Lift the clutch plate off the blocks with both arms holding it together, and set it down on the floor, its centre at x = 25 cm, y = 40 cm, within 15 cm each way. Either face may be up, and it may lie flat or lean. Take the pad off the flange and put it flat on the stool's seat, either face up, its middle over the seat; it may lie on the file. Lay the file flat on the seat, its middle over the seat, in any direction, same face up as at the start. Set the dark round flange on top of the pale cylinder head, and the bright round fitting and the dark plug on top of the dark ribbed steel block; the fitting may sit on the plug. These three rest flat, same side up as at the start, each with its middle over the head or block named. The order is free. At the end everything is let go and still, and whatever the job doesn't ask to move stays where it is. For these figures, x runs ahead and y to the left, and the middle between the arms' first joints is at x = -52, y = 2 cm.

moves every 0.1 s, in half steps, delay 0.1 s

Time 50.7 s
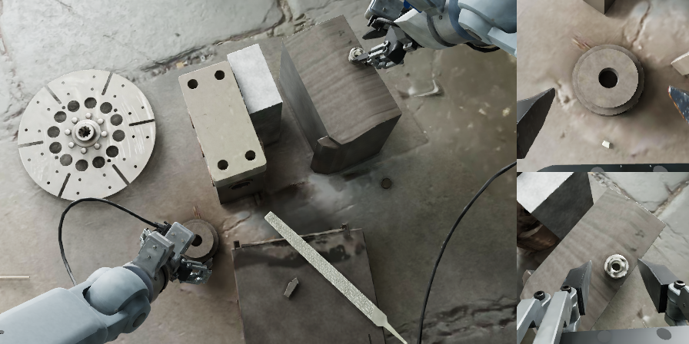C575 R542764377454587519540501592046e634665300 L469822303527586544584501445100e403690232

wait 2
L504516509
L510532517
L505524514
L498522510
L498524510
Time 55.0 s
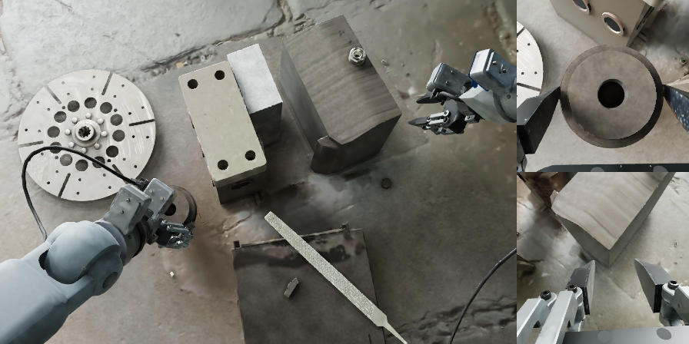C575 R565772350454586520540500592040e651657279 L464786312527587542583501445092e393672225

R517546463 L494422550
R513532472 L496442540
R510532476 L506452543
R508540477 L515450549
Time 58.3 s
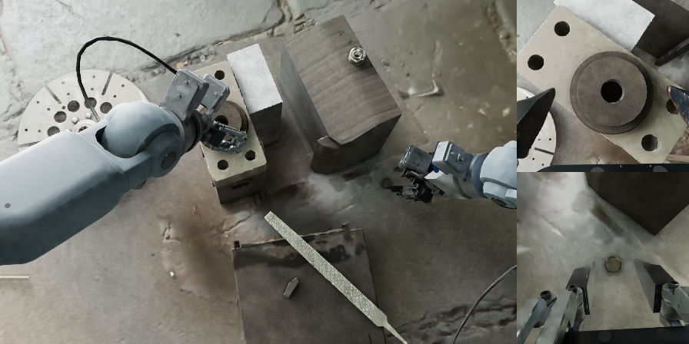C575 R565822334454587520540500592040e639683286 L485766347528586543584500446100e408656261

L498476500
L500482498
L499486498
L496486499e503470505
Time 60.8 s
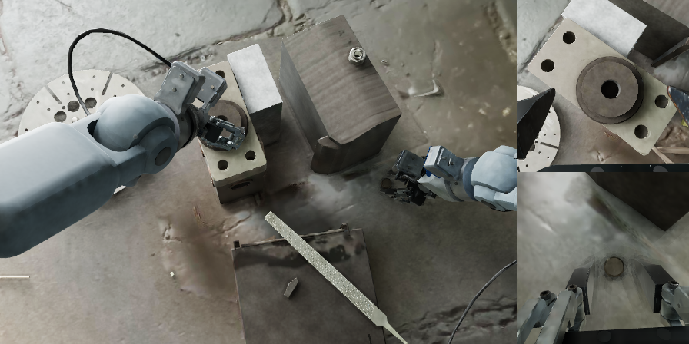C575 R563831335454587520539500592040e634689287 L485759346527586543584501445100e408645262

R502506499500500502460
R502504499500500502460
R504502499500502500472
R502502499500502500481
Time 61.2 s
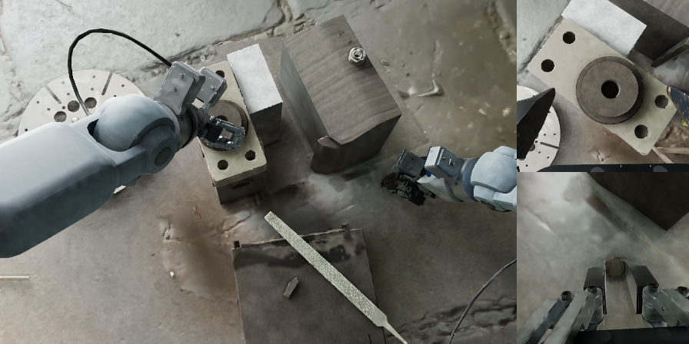C575 R563832335453586520540500592019e633690287 L485759346527586543584501445100e408645262

R503502497500500500481
R503502497500500500481
hold
hold
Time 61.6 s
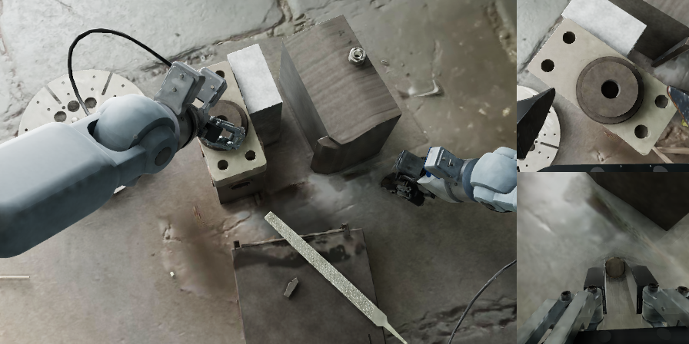C575 R563831335453586520540501592019e635688287 L485759346527586543584501445100e408645262

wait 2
R502478499
R502454499
R496414507
R489388512
R485376511
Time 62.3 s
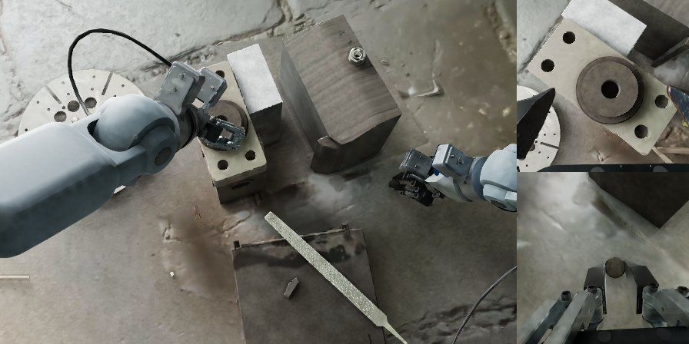C575 R566819333455587519540501592019e641680284 L485759346527586543584501445100e408645262

R485374511
R483374510e545442460
R484372515e540446456
R483374518
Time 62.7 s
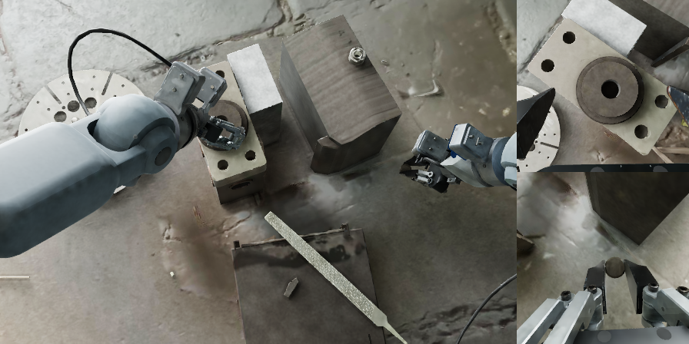C575 R566793335455587519540501592019e650666278 L485759346527586543584501445100e408645262

R482376522
R472380540
R467386552
R462416563
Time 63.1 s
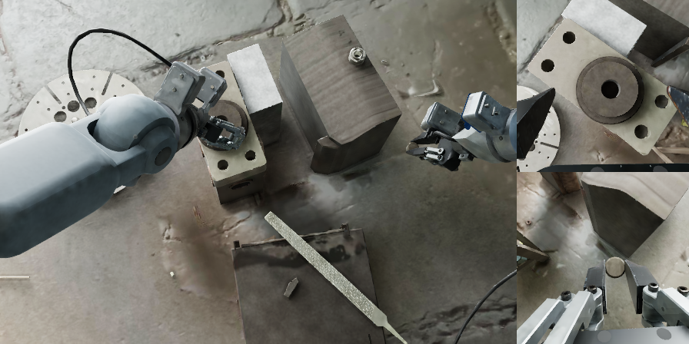C575 R562772341454587519540501592019e653660276 L485759346527586543584501445100e408645262

R461444567
R459458566
R472470547
R471488551
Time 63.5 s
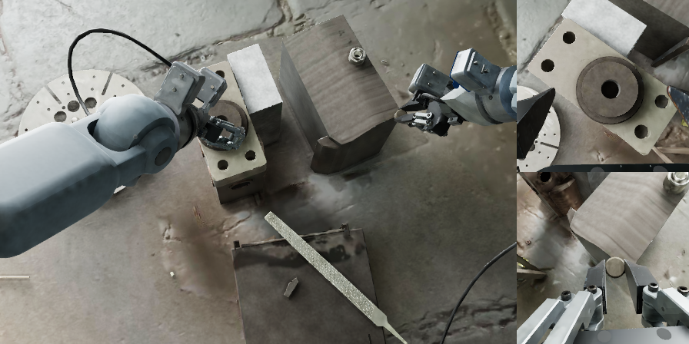C575 R557766350454587519540501592019e650662280 L485759346527586543584501445100e408645262

R463504557
R454504569
R476496548
R486508534
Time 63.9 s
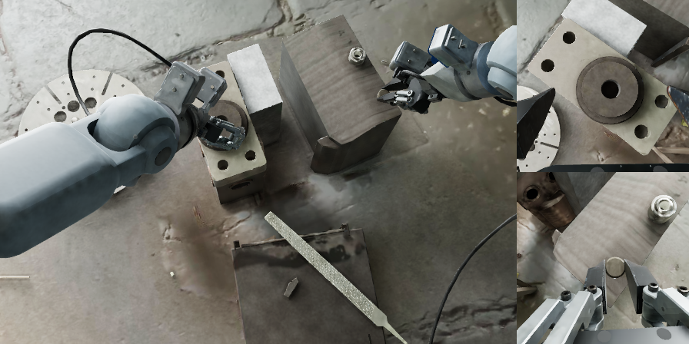C575 R550768359454587519540501592019e645667286 L485759346527586543584501445100e408645262

R484524531
R485526521
R496524509
R501512506500500498528
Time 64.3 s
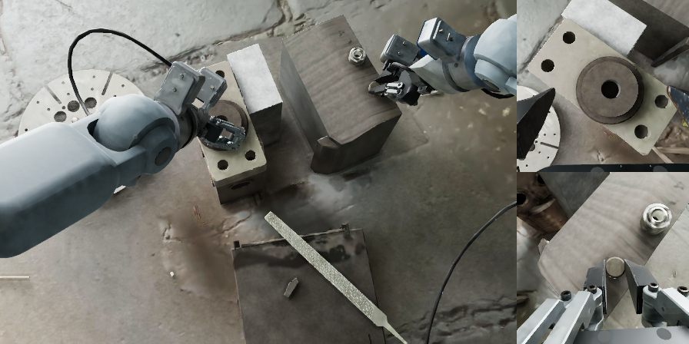C575 R549773363454587519540501592021e642669289 L485759346527586543584501445100e408645262

R495500503500500500528
R497496503500500500523
R497496503500500500507
R495496503
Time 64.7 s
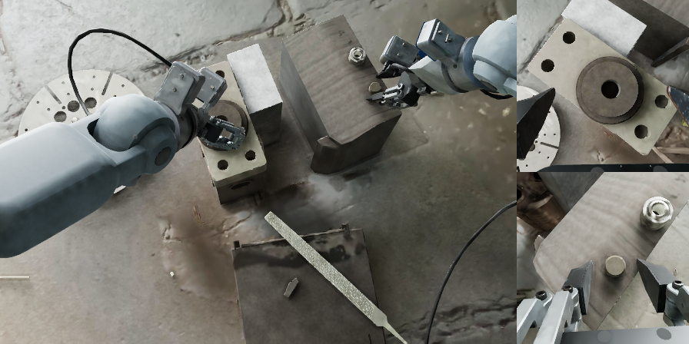C575 R549774363454587519540501592045e641670290 L485759346527586543584501445100e408645262

R495496503
R495496503
R497496503
R502474500
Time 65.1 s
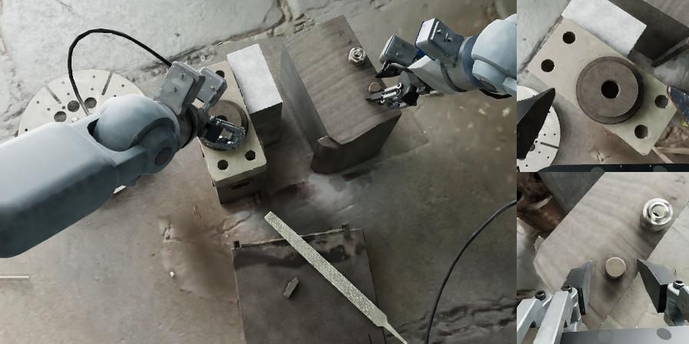C575 R549774363454587519540501592045e642669289 L485759346527586543584501445100e408645262

R507454498
R511418499
R513396497
R508406500
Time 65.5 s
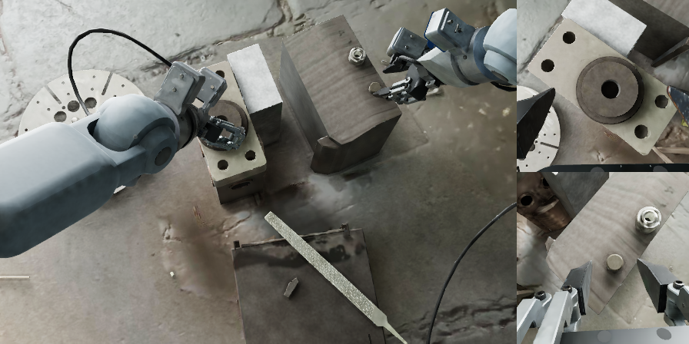C575 R551760362455587519540501592045e645665287 L485759346527586543584501445100e408645262

R504430499
R501464496
R501484502
R500498500
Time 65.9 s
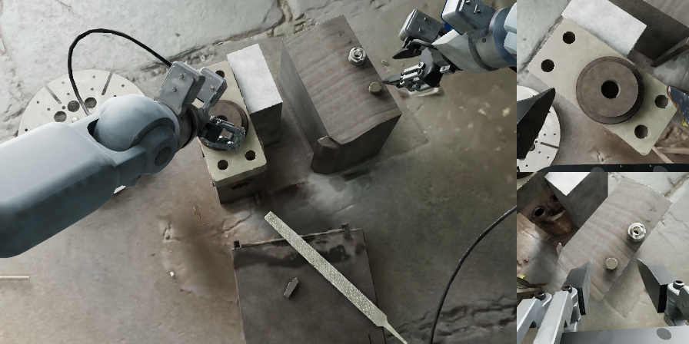C575 R552751362454587519540501592045e647661285 L485759346527586543584501445100e408645262

hold
hold
hold
hold
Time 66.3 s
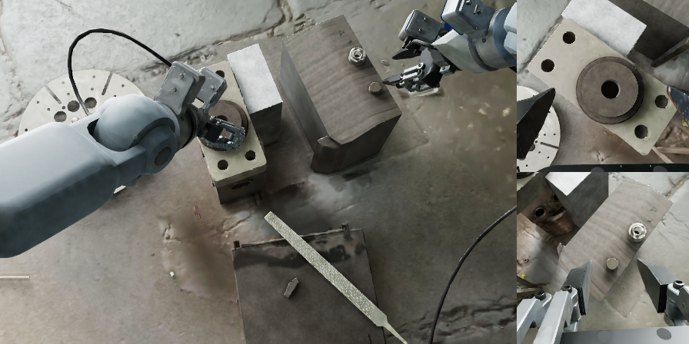C575 R552751362454587519540501592045e647661285 L485759346527586543584501445100e408645262

hold
hold
hold
hold
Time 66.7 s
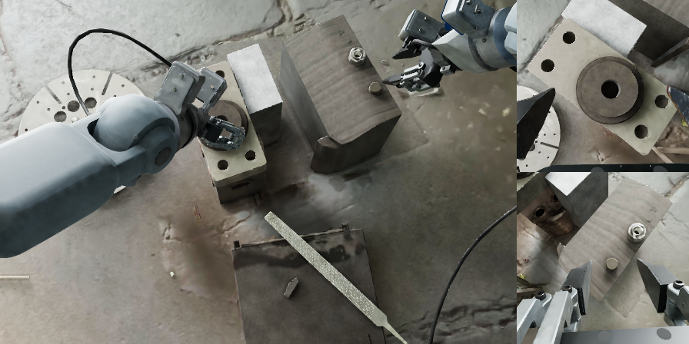C575 R552751362454587519540501592045e647661284 L485759346527586543584501445100e408645262

hold
hold
hold
hold
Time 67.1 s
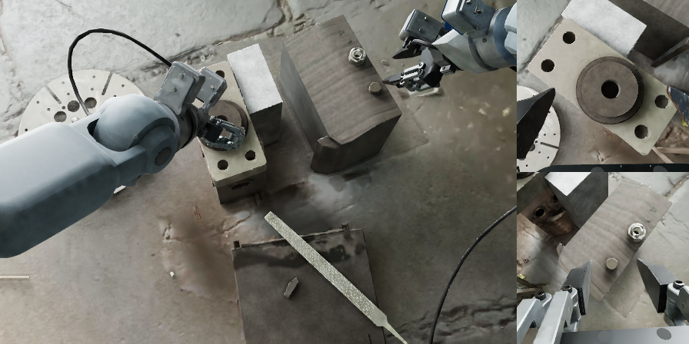C575 R552751362454587519540501592045e647661284 L485759346527586543584501445100e408645262

done
